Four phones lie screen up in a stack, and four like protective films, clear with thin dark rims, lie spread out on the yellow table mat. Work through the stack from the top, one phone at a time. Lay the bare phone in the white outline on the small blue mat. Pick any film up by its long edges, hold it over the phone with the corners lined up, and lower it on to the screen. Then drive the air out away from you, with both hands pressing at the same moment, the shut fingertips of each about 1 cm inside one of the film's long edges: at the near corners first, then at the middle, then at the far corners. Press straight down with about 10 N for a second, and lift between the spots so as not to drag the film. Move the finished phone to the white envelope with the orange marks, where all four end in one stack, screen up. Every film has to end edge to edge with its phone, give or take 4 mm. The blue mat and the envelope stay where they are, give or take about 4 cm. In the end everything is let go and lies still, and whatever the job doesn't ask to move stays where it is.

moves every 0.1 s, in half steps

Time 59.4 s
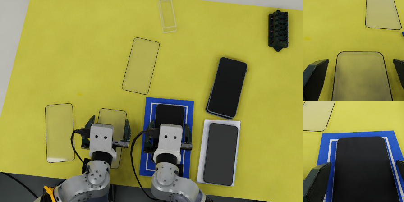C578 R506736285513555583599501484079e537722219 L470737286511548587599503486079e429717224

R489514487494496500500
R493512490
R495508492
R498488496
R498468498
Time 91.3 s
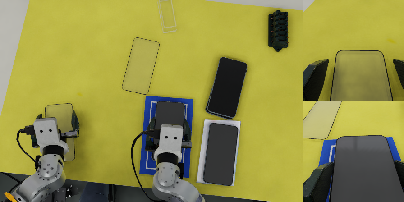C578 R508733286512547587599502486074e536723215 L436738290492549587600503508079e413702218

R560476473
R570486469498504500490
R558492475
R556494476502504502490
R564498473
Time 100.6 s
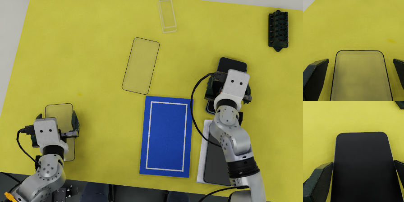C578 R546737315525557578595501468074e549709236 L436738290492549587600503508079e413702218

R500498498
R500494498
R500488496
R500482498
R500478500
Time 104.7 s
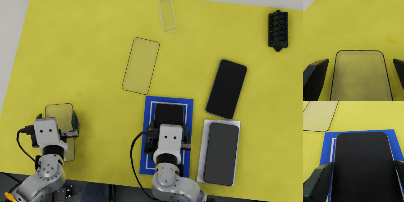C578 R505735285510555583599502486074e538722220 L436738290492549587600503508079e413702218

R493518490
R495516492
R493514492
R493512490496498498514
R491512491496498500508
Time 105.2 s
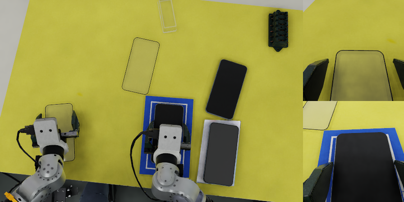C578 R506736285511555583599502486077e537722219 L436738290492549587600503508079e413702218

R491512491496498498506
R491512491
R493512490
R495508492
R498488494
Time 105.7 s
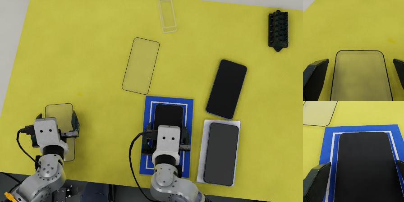C578 R505737284511556582599500487080e537722218 L436738290492549587600503508079e413702218

R498468496
R511468489498484502500
R527478482498470500500
R538488475496460500460
R530486474496456502460
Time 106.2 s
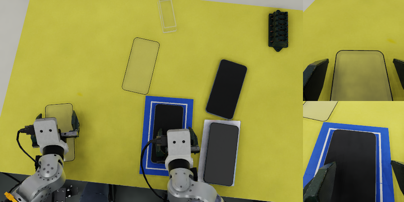C578 R510734280498558581600498504057e546718216 L436738290492549587600503508079e413702218

R530484476496458504460
R532484475496458504460
R532482477498458504466
R535480481500460504484
R535476485502460502500
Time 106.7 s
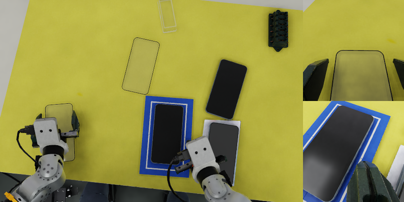C578 R518734271472564572593500537000e562703208 L436738290492549587600503508079e413702218

R541476489502460500500
R532480498504476500500
R530480502506478500500
R528482500506478500500
R534486497504478496500
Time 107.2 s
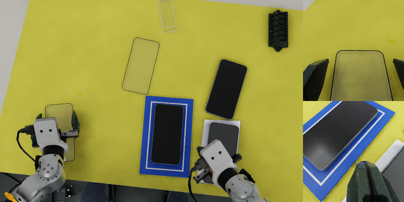C578 R524732267456565562583502556000e567691203 L436738290492549587600503508079e413702218

R524484504506486498500
R523484506506488498500
R522486504504490498500
R524488502504488498500
R524488502504488498500
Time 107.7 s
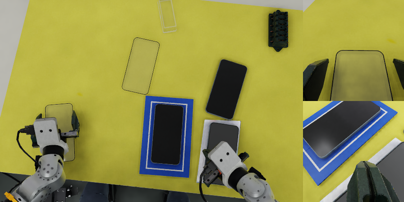C578 R527731265449565557576503565000e567688201 L436738290492549587600503508079e413702218

R524488502504488496500
R522488502504490496500
R519490507504494498500
R513490509
R511492511
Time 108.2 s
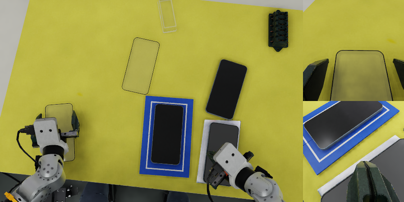C578 R529731264446565553572503570000e568686201 L436738290492549587600503508079e413702218

R509490511
R509490511
R509492509
R507492508
R504494506
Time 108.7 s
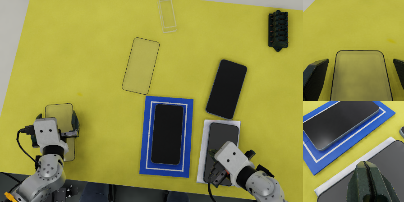C578 R530730265446565555572501570000e568686201 L436738290492549587600503508079e413702218

R502498504
hold
hold
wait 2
L500510500498502502500
L500518500
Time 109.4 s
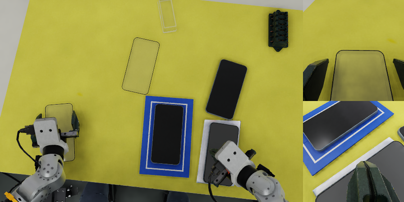C578 R531730265447565555572500569000e568686201 L436739290492549587600503508079e413702218

L500528500
L500530500
L500520500
L500512500
L500510496
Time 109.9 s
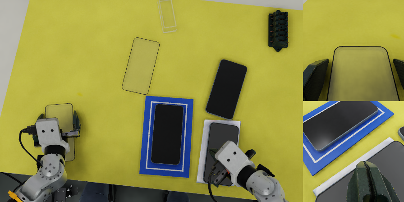C578 R530730265447565555572500569000e568686201 L436742290492548587600503508079e415704218

L500510496
L500510494496500500483
L500510494496500500483
L502510494496500500490
L502510494496500500492
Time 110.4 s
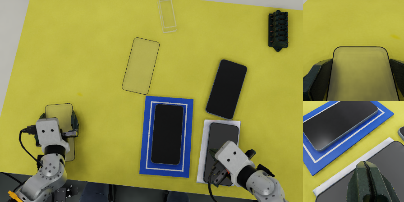C578 R530730265447565555572500569000e568686201 L436742291492548588600503508070e415704218

L500510494496500500492
L502508496496500500493
L500486496
L500464496
L500466496
L502470504506500498490
L503482508506500498490
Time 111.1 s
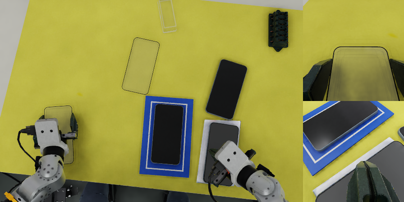C578 R530730265447565555572500569000e568686201 L436740289492551585600505507070e413702218

L501484508506500500490
L501484508506500500490
L501484508506500500490
L501486508506498498490
L498490506
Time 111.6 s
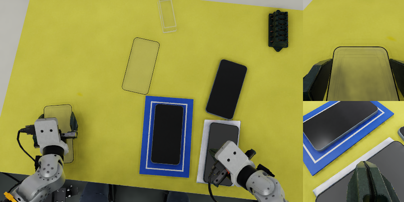C578 R530730265447565555572500569000e568686201 L436738289492550586600504507070e413701218

L500494504
hold
hold
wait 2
L530498500500502500490
L560496499500504500490
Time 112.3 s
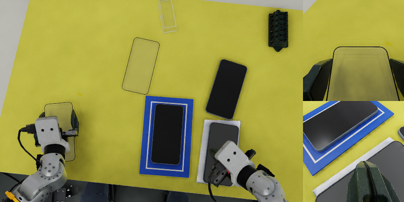C578 R530730265447565555572500569000e568686201 L439737291492548587600503508070e414703219

L552500496498506502490
L554504492496506504490
L564502491496506504490
L580500494498508502490
L580506492498508504490
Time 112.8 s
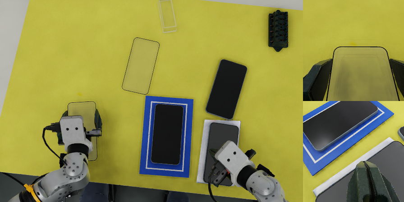C578 R531730265447565555572500569000e568686201 L454735291496548588600502504070e421710225

L582506492498508504490
L580508492498508504490
L580508492496508504490
L580510492496506506490
L580508494498508506490
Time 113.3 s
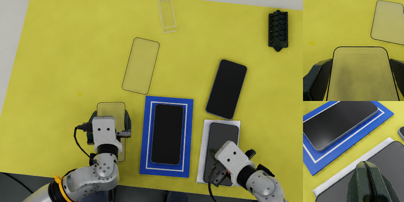C578 R531730265447565555572500569000e568686201 L472735290500548588600501499070e433717232

L580510494498508506490
L580508494498508506490
L584508494500508504490
L580508494500508506490
L578508494500508506490
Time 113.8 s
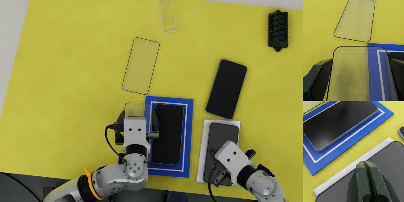C578 R531730265447565555572500569000e568686201 L489736290503549587600502495070e447720237

L574504494500508504490e566506497
L556504496500506504490e553506490
L548504496502506504490
L538508499502506504490
L540508497502506502490
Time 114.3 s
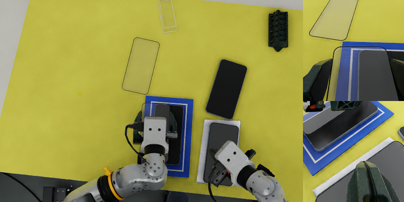C578 R531730265447565555572500569000e568686201 L499737290503549587600504494070e457721236

L538504495502506500490
Re500498500 L530500494504506500490e516498499
L526498494504508500490
Re500498500 L524496494502508500490e508498501
L527498492502508500490
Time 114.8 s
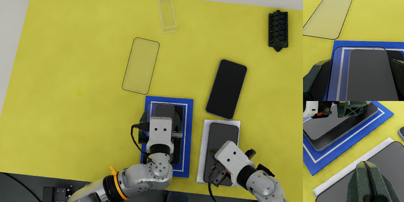C578 R530730265447565555572500570000e568686201 L502738290503549587600504494070e459721236

Re500500498 L525498492502506500490e508496505
L525498492502506500490
Re500500498 L523496492502506500490e507496508
L523502490500506500490
Re500500498 L523498490502508500490e507496508
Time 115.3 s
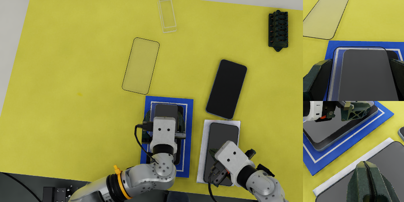C578 R530730265447565555572500570000e568686201 L504739290504549587600504493070e461720238

L525500492502508500490
L525498492502508500490
L519500492
L517498491500506500490
L517498491500506500490
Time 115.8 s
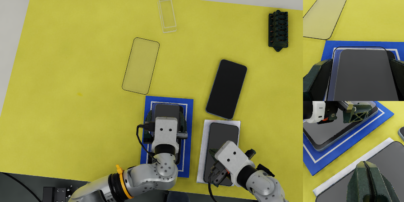C578 R530730265447564555572500570000e568686201 L505739291504548587600504493070e461720238

L517498491500506500490
L517498491500506500490
L512498493
L508498495
L506498498
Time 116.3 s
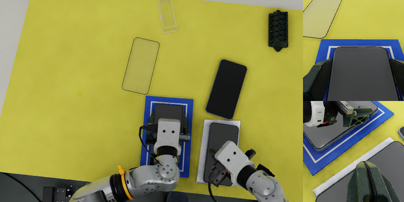C578 R530730265447565555572500570000e568686201 L506739289506548587600504491070e462720238

hold
hold
hold
hold
L500500500500500500514
L500500500500500500510
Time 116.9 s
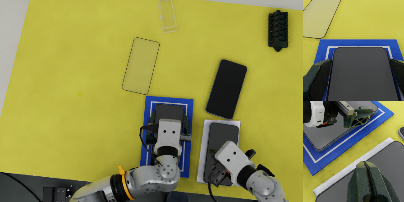C578 R530730265447565555572500570000e568686201 L507739289506548587599504491075e462720238

L500500500500500500507
hold
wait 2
L500488500
L500478500
L495478484496516500500
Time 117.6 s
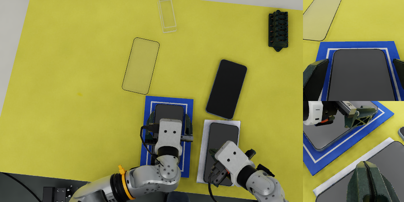C578 R530730265447565555572500570000e568686201 L507737289507548587599505489079e461719239

L488482471494530502500
L487486459492540503460
L492488452490542503460
L494494450490544503460
L492496450488544503460e449500494
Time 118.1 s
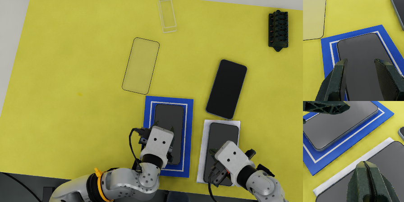C578 R530730265447565555572500570000e568686201 L503735281529553579592507461025e449719240

R486502495 L490498453488542503467e449496494
R469504492 L487500455490542503484
R449508488 L485502457490542503500
R439510487 L485502455490542503500
R439514485 L491500459490538501500
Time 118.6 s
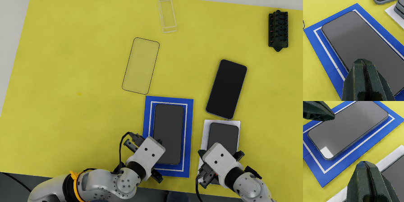C578 R523731264447564556572499569000e568688203 L500735272550560562574506433000e438717240

R447516484 L491498467492532501500
R457516483 L492498475494524500500
R467514484 L493498483496516500500
R473510488 L493498485496514500500
R477508492 L491498489496512502500
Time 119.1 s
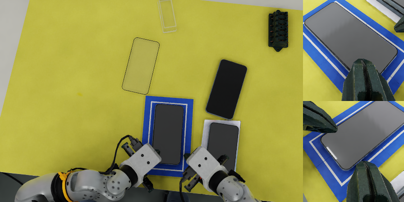C578 R515733263447564555572501569000e567692205 L499736266560563549561504421000e433713241

R477508492 L491500491498512502500
R479508492e501504514 L493500490498512500500
R479508492e501502514 L491500493498510500500
R479506492 L491500493498510502500
R479502494 L494498494500506502500
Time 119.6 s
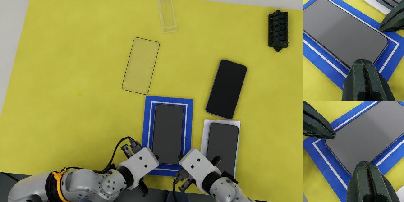C578 R512734262447565555572500569000e567694207 L499736264564565542553502415000e430711241

R485502493 L494498498
R492500495 L494498502
R494500496 L492500505
R494500496 L494500504
R494498496 L494500504
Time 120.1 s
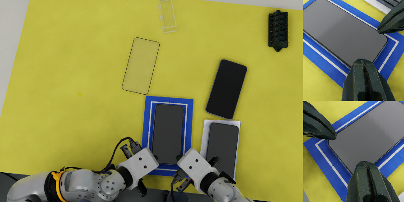C578 R511735262447565555572500569000e566694207 L498736263564565541552503415000e430711242

R496498496 L496498504
L496498504
hold
hold
hold
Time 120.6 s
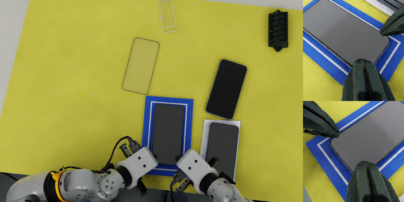C578 R511734261447565555572500570000e566694207 L498735264563565542553503415000e429711241

hold
R500508498 L500510498
R498512496 L502516498
R500512498 L502514500
R504514498 L500514500
R506516496 L498514496
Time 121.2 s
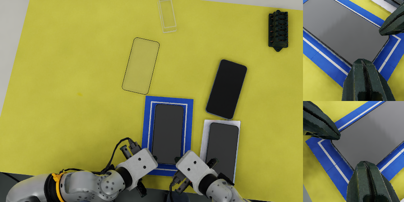C578 R510736260446564554571500570000e566695206 L498738263564565541553502415000e429711240

R506516494 L496516494
R508518493 L494518494
R507522491 L493522492
R507520491 L493520492
R509520491494502496500e502494502 L493520492496502506500
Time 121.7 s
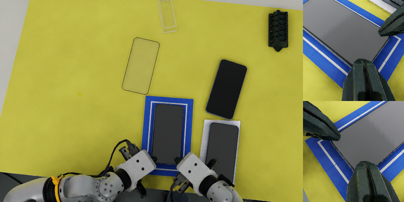C578 R510736260445561556571499570000e566695205 L498738263565562543554502416000e428711238

R509520491492502495500e502494502 L491520493494502506500
R509518489492502495500 L491520493494502506500
R509518489492504497500 L493520492496502506500
R509518489492504497500 L491520493497502508500
R509518491492502497500 L491520493497502508500
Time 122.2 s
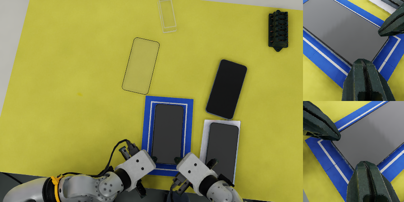C578 R510736261445561556571499571000e566695206 L498738263566562543553502416000e427711238

R509518491492502497500 L491520493497502508500
R509520489492502495500 L491520493496502506500
R511522489492504495500 L493520492496502506500
R509524489492504495500 L493520492497502508500
R509522489492502497500 L491520493497502508500
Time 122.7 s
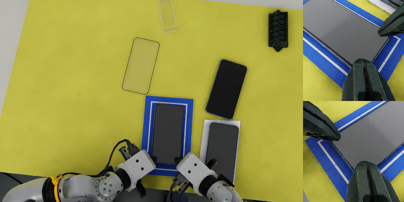C578 R510737261445561557571499570000e566695206 L498738263566562543553502415000e427711238

R509522489492502497500 L491520493495500508500
R509522489492502497500 L493518492495500508500
R509522489492502495500 L491518493497500508500
R509520489492502495500 L491518493496502506500
R509520489492502495500 L492518495496502506500
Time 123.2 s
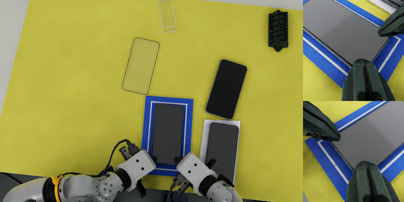C578 R510737261445561557571499570000e566695206 L498738263566562543554502416000e428711238

R506502496492502497500 L498502498497502508500
R502484502492502497500 L502486504497502508500
R504480526492502497500 L502482528496500506500
R504478550 L504480552
R507490564 L503492566
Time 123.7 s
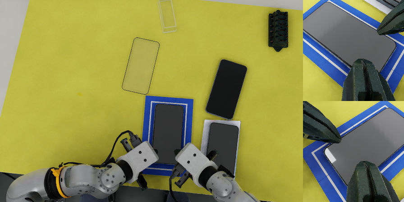C578 R510733267446563556571498571000e566695211 L499735268564565542552503415000e430709243

R510506557494504498500 L505500562
R511514545492504499500 L502504556
R511514535494502498500 L504502548
R510518523 L501506536
R507522515 L502512524
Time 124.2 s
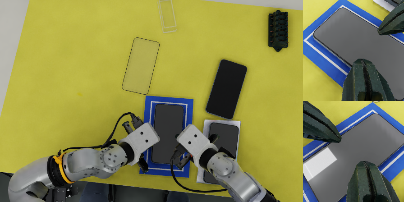C578 R511735274446565553571501570000e565698219 L499737277564566540552501415000e431707247

R507516512 L501510514
R505508508 L498512506
R506508504 L496510500
R508512499 L494514498
R508516497 L492518497
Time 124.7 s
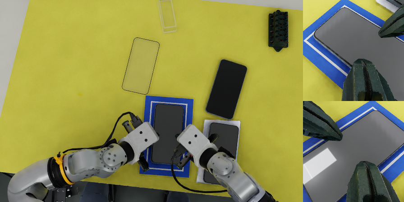C578 R511736275445564554571500571000e564699218 L499738277565563541553501415000e431708246

R510520495 L490522495
R510520493 L489524493
R510520493496504496500 L489522493498500506500
R510520493494504496500 L489522493497502508500
R510518493494504496500 L489522493495502508500
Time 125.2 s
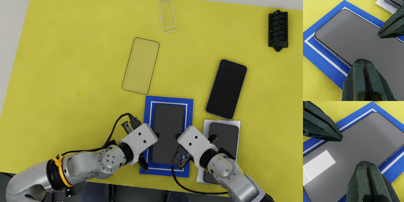C578 R511736275445562556571500571000e564699217 L499738278566561543553501415000e430708245

R510518493494502496500 L489522493495502508500
R510520493494502496500 L491522493495500508500
R510520493494502496500 L490522495497500508500
R512520493494504496500 L490522495497500508500
R510518493492504497500 L491522493495500508500
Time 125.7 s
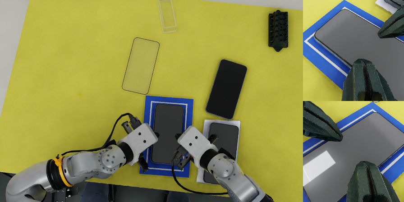C578 R511736275444561556570499571000e564699217 L499738278567561543553501415000e430708245

R510518493492504495500 L489522493495500508500
R510518493492504495500 L489522493495500508500
R512518495494504494500 L492522495497500508500
R512518495492504497500 L490522495497500508500
R512518495492504497500 L491522493495500508500
R512518495494504496500 L491522493495502508500
R510518493494502496500 L491522493495502508500
R510518493494502496500 L489522493497500508500
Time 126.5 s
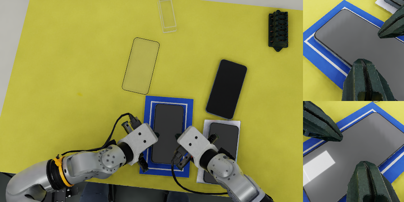C578 R511736275445562556571499571000e564699217 L499738278567561543553501415000e430708245

R510518493492502497500 L489522493495500508500
R510518493492504497500 L489522493495500508500
R512518493492504495500 L489522493495500508500
R512518493492504495500 L490522495497500508500
R508502501494504494500 L496504502497500508500
R505486508494504496500 L501486510497500508500
R506482532494502496500 L500482532495500508500
R508480556 L502480556
